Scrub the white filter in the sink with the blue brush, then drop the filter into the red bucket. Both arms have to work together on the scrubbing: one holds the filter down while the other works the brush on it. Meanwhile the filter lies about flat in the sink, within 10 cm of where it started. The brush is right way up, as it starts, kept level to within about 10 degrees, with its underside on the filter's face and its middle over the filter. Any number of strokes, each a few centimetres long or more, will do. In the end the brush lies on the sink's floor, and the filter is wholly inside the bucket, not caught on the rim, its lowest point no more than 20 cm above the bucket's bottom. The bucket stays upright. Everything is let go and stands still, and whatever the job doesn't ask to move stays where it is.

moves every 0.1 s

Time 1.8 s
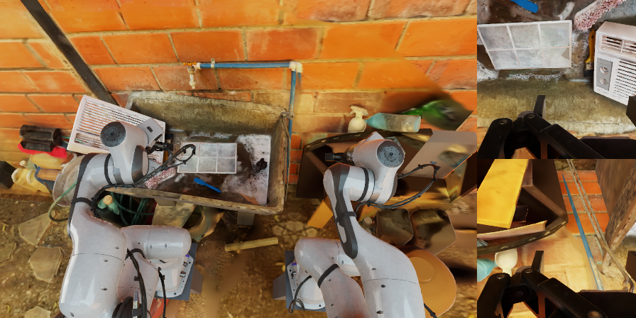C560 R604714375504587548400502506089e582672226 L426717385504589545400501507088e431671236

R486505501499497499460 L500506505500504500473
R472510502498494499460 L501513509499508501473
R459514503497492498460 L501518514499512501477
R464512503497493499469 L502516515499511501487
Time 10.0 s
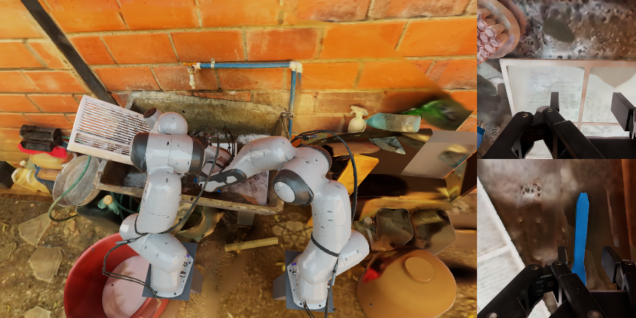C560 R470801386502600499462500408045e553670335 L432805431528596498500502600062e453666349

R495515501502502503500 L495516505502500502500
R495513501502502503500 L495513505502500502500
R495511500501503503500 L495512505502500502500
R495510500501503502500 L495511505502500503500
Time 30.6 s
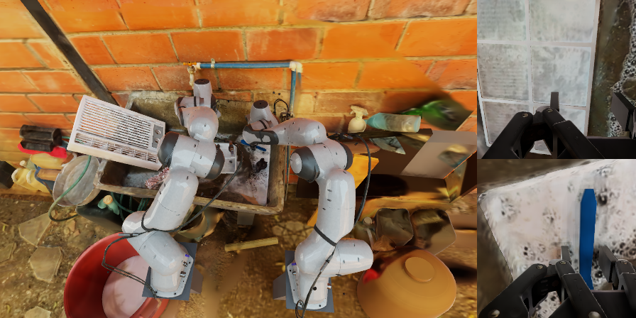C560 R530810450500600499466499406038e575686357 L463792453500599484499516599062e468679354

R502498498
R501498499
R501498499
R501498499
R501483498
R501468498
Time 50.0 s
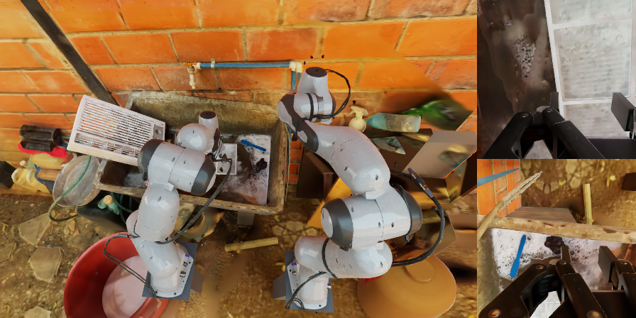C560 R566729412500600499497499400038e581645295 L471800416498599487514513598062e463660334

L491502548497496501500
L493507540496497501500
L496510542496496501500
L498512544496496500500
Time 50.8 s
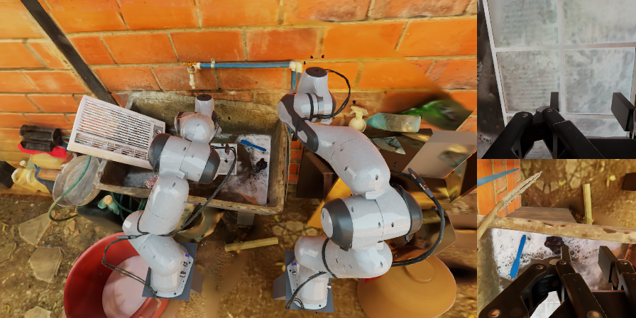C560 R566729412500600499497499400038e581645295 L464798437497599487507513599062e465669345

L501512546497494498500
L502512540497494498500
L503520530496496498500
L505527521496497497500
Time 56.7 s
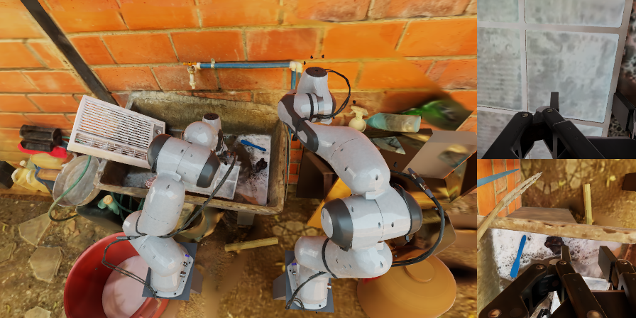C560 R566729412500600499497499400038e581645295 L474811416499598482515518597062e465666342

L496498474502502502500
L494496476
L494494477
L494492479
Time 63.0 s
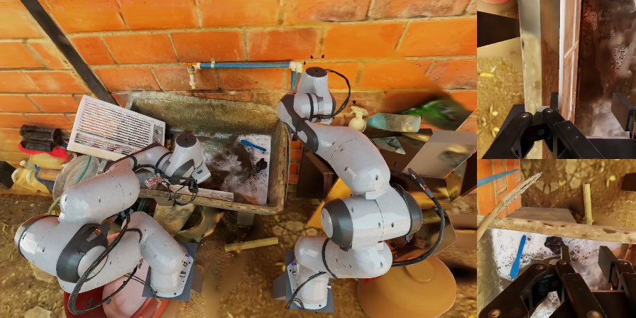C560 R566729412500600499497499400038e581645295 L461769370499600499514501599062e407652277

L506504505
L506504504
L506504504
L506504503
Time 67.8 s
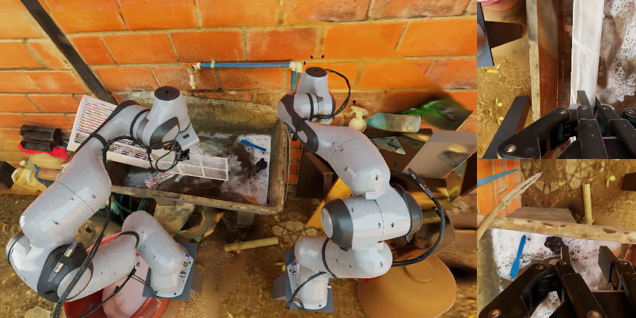C560 R566729412500600499497499400038e581645295 L455720376500600500515500599005e399657270

L501498500
hold
hold
hold
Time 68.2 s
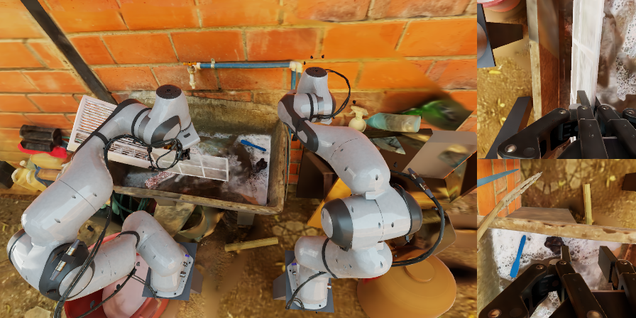C560 R566729412500600499497499400038e581645295 L456719376500600500516501599005e400657271

hold
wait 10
L485500499501497500495
L470500499501494500495
L457499499501491500495
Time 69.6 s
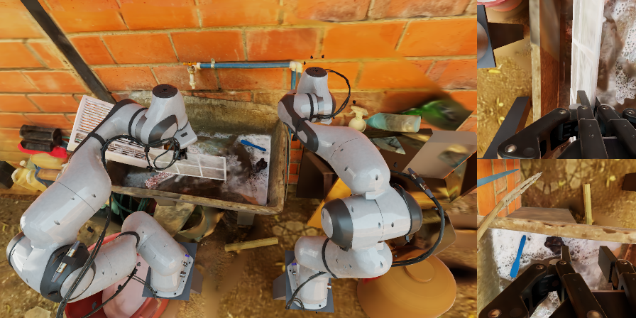C560 R566729412500600499497499400038e581645295 L452719376500600499512501599005e401657269

L461500499501493500495
L459502499501493500495
L457503500501493500495
L452504500501492501495
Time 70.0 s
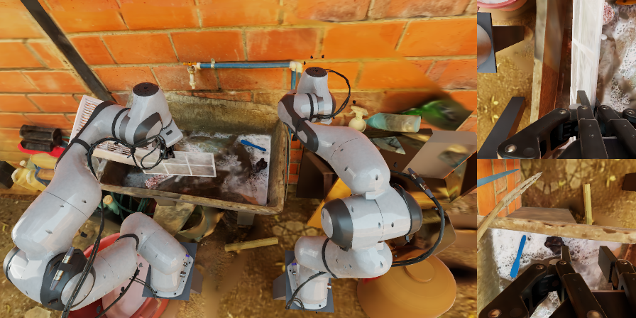C560 R566729412500600499497499400038e581645295 L439718376501600499503501600005e400659264

L462505500501493501495
L461504499501493501495
L459504499501492501495
L453504499501491501495
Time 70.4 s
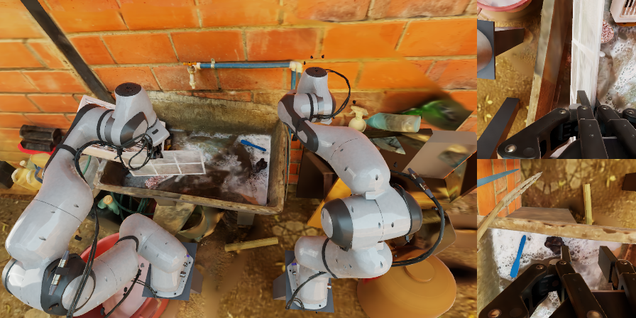C560 R566729412500600499497499400038e581645295 L428718376501600500495500600005e400661260

L461504499500493501495
L460503497500493501495
L458502495500493501495
L453501494501491502495
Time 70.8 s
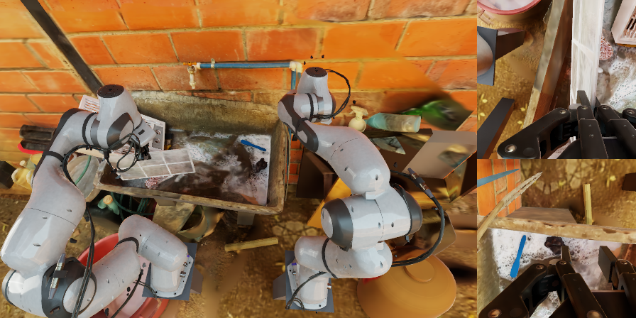C560 R566729412500600499497499400038e581645295 L416718375501600499486501599005e401663257

L461500496501493501495
L461500492501493501495
L459500489500492501495
L454501487500491502495
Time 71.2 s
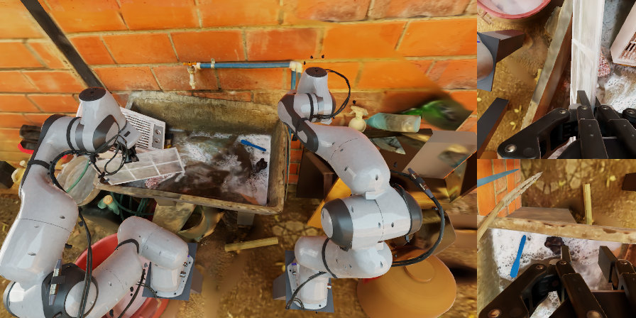C560 R566729412500600499497499400038e581645295 L405718371501600500477500597005e402665253

L463501490500493501495
L464501486500492501495
L463501482500492501495
L458502478500490502495
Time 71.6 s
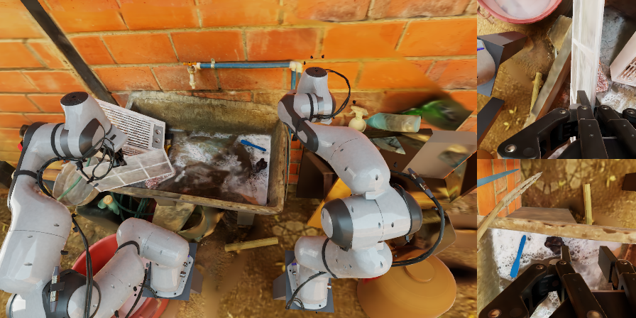C560 R566729412500600499497499400038e581645295 L394718366501600499469501595005e404667249

L466502483501492501495
L467502480501492501495
L467503476500492501495
L463504472500492501495
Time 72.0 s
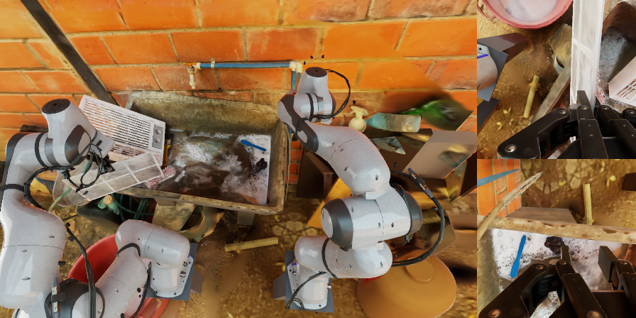C560 R566729412500600499497499400038e581645295 L385718359501600499460501592005e407670244

L470503478500493501495
L471503476501493501495
L470503474501493501495
L466504470500492501495
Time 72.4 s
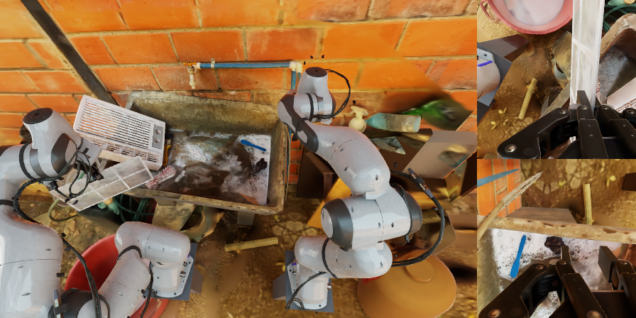C560 R566729412500600499497499400038e581645295 L376718351501600500452501588005e410673239

L472505476500494501495
L471505475500493501495
L470506473500492501495
L466506469500491501495
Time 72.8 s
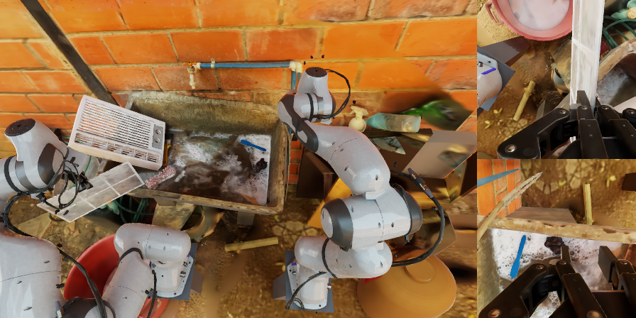C560 R566729412500600499497499400038e581645295 L369719342501600500445501583005e413676235

L472505476500493501495
L472508475501493501495
L471511473500492501495
L468514469500491501495
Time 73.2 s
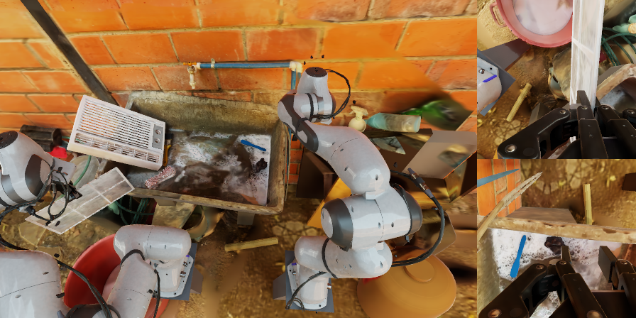C560 R566729412500600499497499400038e581645295 L361721333501600500437500578005e417679232

L474512476500493501495
L475515475500493501495
L474519475500492501495
L472524471500491501495
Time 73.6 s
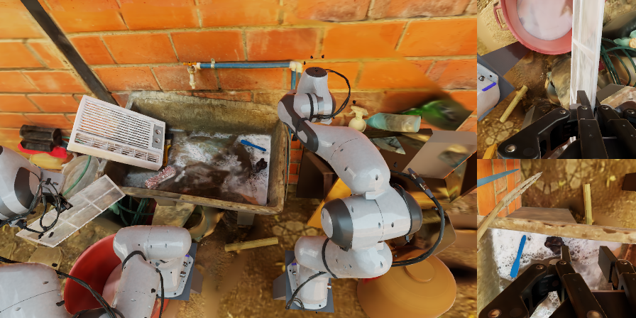C560 R566729412500600499497499400038e581645295 L354724324501600500430501572005e421681230

L477521478500493501495
L479525480501495501495
L479529481501497502495
L477535479501498502495
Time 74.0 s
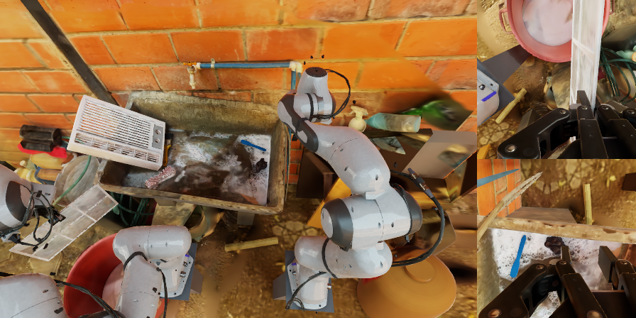C560 R566729412500600499497499400038e581645295 L348730315502600499426502567005e423683228

L482530486
L484534487502499502495
L484537487502498503495
L483543485501498503495
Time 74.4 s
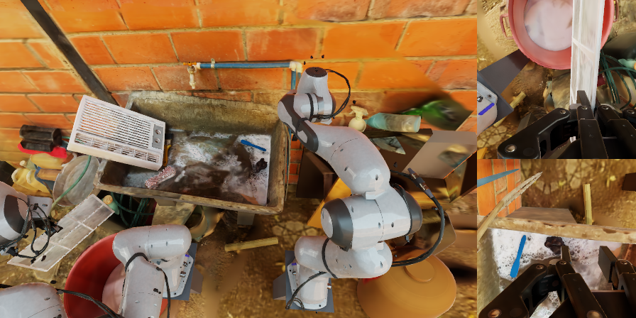C560 R566729412500600499497499400038e581645295 L344738308502600498423503564005e425686225

L487536490502499503495
L489538491502499503495
L489540491502499503495
L488546490502498503495
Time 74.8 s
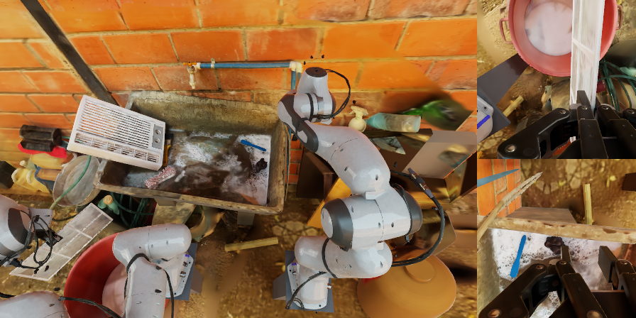C560 R566729412500600499497499400038e581645295 L341748301502600498421503562005e428689224

L491538495502499503495
L492539495502499503495
L491541495502499503495
L490546492502499503495
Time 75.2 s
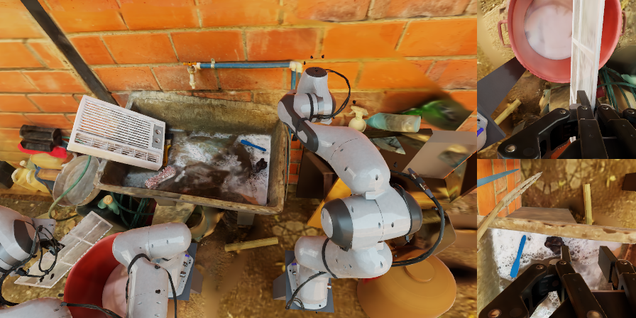C560 R566729412500600499497499400038e581645295 L338759296502600498419503559005e430692222

L492539496502500503495
L493540497502500503495
L493542498502499503495
L492547497501499503495
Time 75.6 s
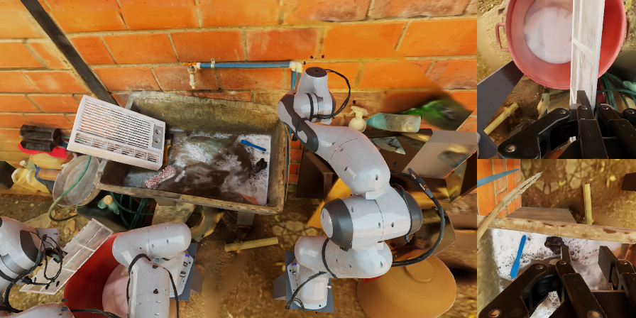C560 R566729412500600499497499400038e581645295 L337770292502600499418503557005e431694221

L494539500502499503495
L495540501502499503495
L494542501501499503495
L494548500501499503495
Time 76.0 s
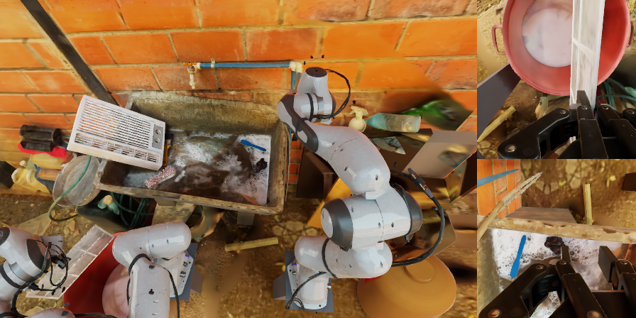C560 R566729412500600499497499400038e581645295 L335781288502600499417502556005e431697220

L496540503
L496541505
L495543506
L494549506
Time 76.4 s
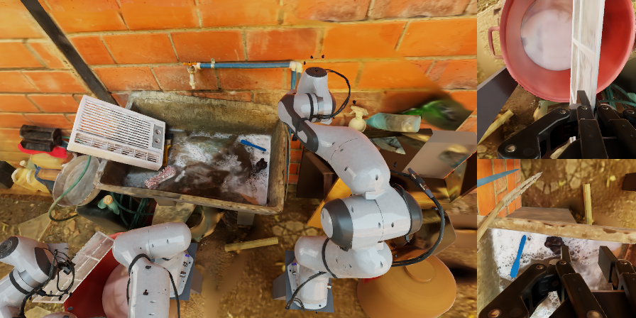C560 R566729412500600499497499400038e581645295 L335793285502600500416502555005e430700219

L495540509
L494541511
L492543511
L491549510
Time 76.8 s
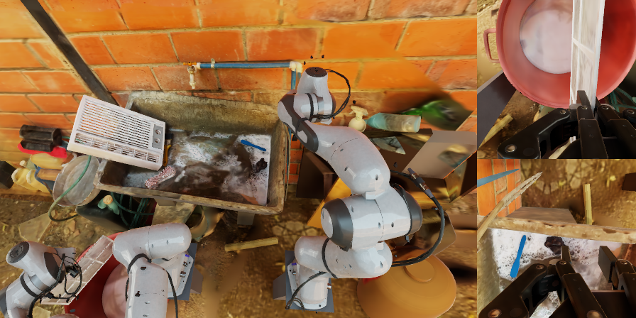C560 R566729412500600499497499400038e581645295 L335805284502600499417502555005e428702218

L492540511
L492541512
L492543513
L492550514
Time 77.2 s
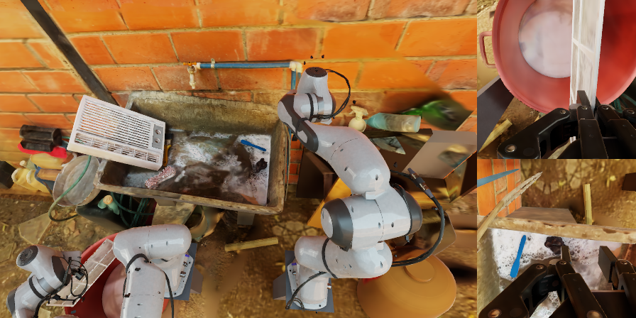C560 R566729412500600499497499400038e581645295 L335816282502600498417502555005e423706218

L493541515
L493543516
L492545516502500502495
L493548515502500502495
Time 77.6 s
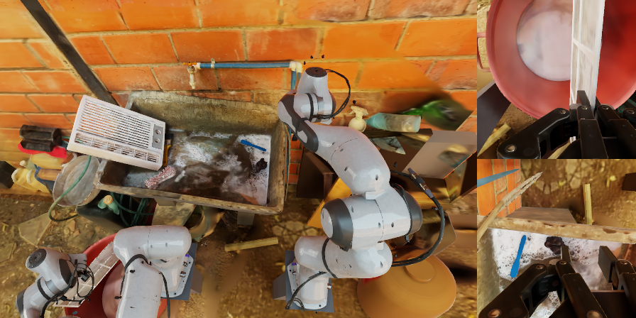C560 R566729412500600499497499400038e581645295 L335828282502600498417503555005e419711217

L494542516502500502495
L494538517502500503495
L493533517502500503495
L494530516502500503495
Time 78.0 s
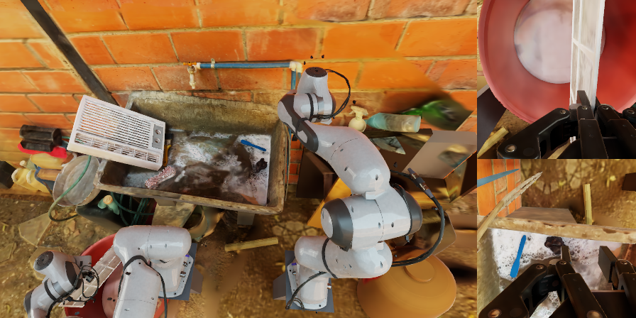C560 R566729412500600499497499400038e581645295 L335838282502600498416503555005e416717217

L494527516502500503495
L495524516502501503495
L495521516
L495519516
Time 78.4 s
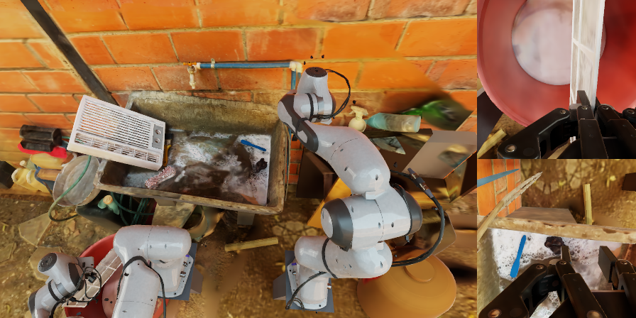C560 R566729412500600499497499400038e581645295 L334843282502600499416502555005e414720217

L495517516
L495517516
L496517516
L496514516e482502505
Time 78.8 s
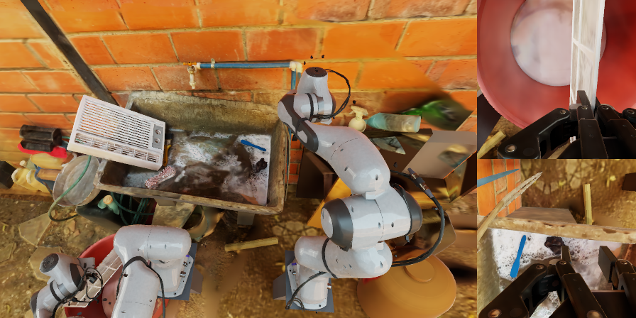C560 R566729412500600499497499400038e581645295 L334846282502600499417502555005e414722217

L496511516e483501505
L496509515
L497507514
L498506514
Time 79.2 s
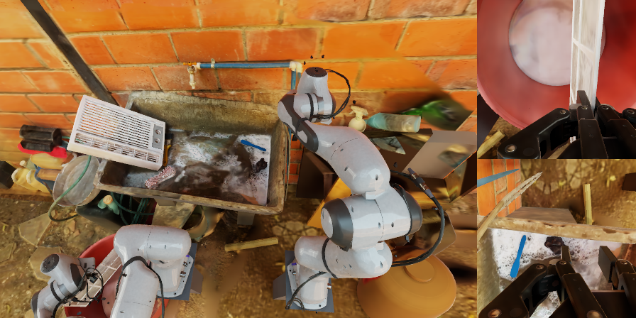C560 R566729412500600499497499400038e581645295 L334847283501600500416501555005e412723218

L498506514
L499505512
L499503507
L499501502
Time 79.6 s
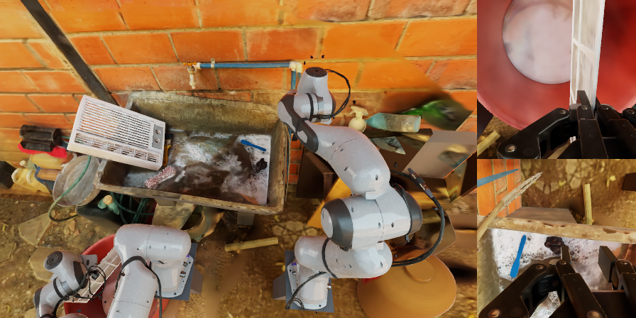C560 R566729412500600499497499400038e581645295 L333849287500600501417500556005e410723218

L499499498
L500498496
L501498496
L502498497
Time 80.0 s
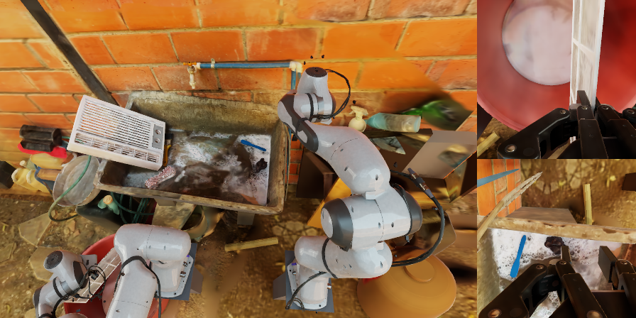C560 R566729412500600499497499400038e581645295 L333849286499600500417499555005e409723219

L502498499
L502499500
L503499501
L503499502
L503499502
L502499502
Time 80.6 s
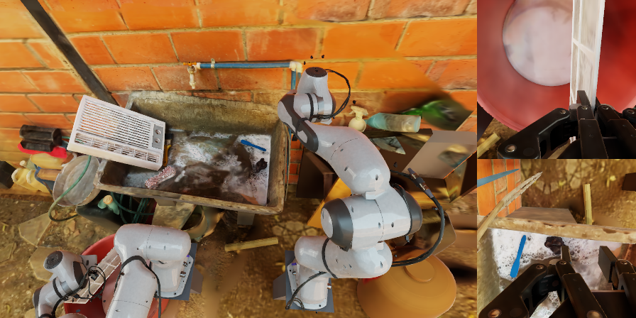C560 R566729412500600499497499400038e581645295 L333849286499600500417500556005e409722219

L502499501
hold
hold
hold
hold
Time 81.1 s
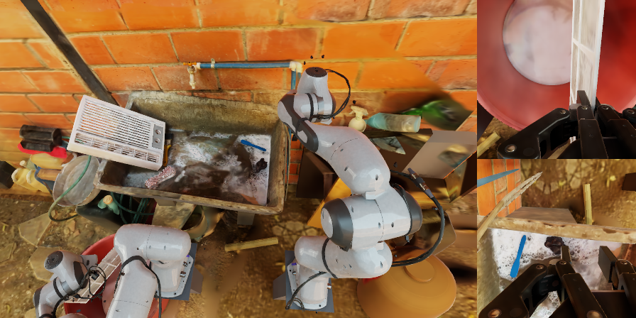C560 R566729412500600499497499400038e581645295 L333849286499600500417499556005e410722218

hold
hold
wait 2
L499500500500500499540
L499500500500500499540
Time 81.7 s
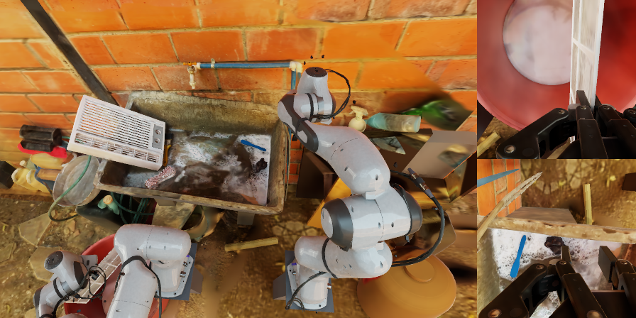C560 R566729412500600499497499400038e581645295 L333849286499600500417499555012e410722218

L499500500500500499540
L499500500500500499537
L499500500500500499527
L499500500500500500518
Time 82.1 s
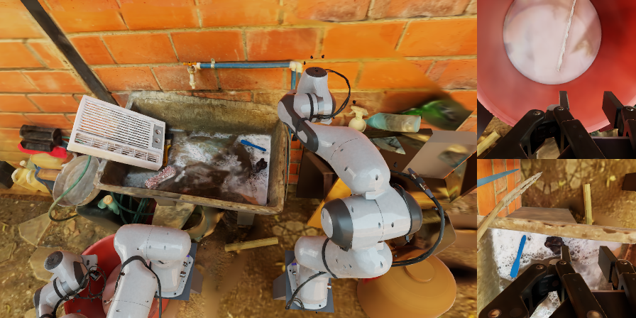C560 R566729412500600499497499400038e581645295 L334849286500600500417500555049e410722218

L499500500499500500509
hold
hold
hold
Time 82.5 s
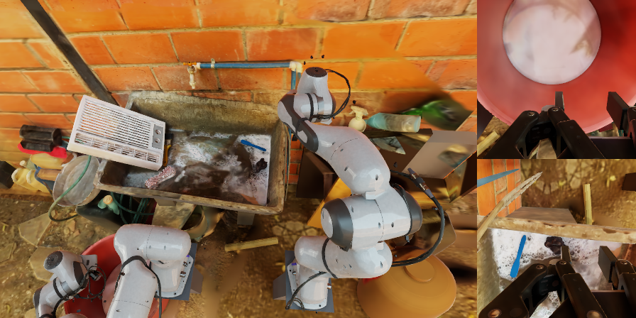C560 R566729412500600499497499400038e581645295 L333849286500600500417499555053e410722218

hold
hold
hold
hold
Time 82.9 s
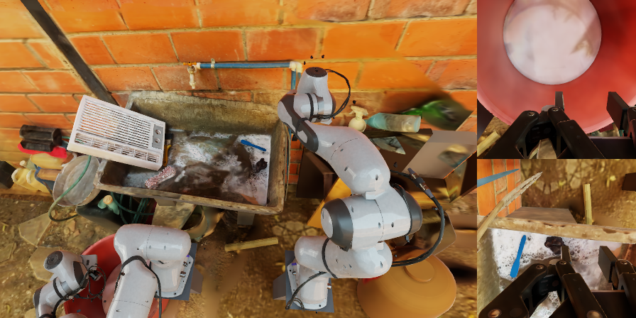C560 R566729412500600499497499400038e581645295 L334849286500600500417500555053e410722218

hold
hold
L499480499
L499460499
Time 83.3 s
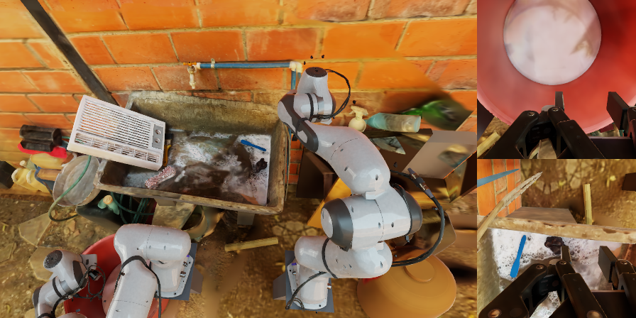C560 R566729412500600499497499400038e581645295 L332847287500600500417500555053e410721219

L501442499
L506432496
L511450493
L514471492
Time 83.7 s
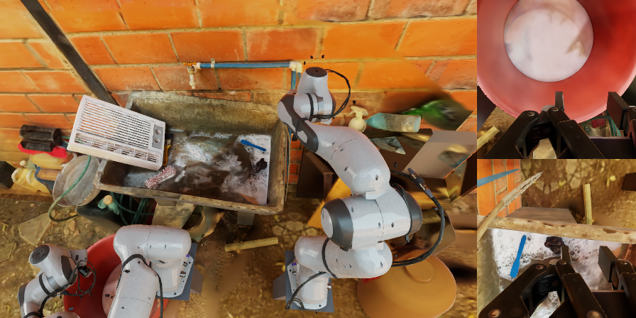C560 R566729412500600499497499400038e581645295 L330830287498600499416499554053e412712219

L514489493
L512498497
L507499499
L503500499
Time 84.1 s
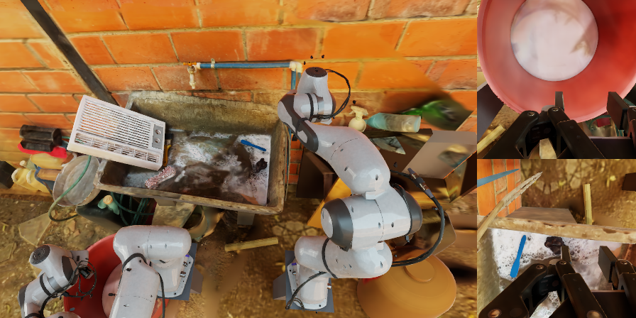C560 R566729412500600499497499400038e581645295 L333829286500600499417501555053e415709219

hold
L498500501
L497500503
L497500503
L497500503
L497500503
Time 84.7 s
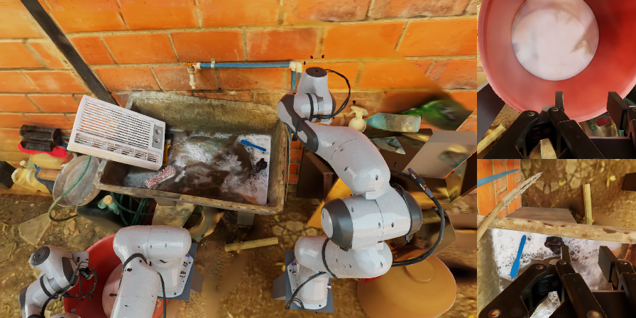C560 R566729412500600499497499400038e581645295 L334829285500600499417501555053e416709219

L497500503
L498500502
L498500502
L498500501
L499501501
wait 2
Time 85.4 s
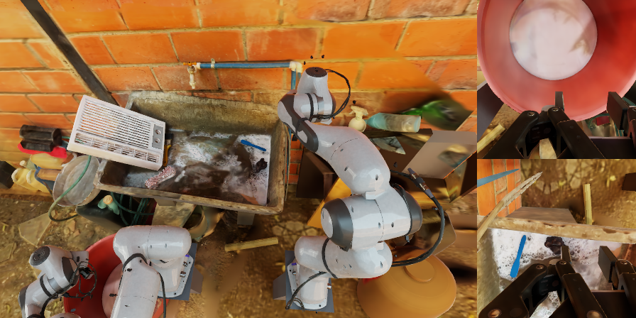C560 R566729412500600499497499400038e581645295 L334828286500600500417500555053e416709219

hold
hold
hold
hold
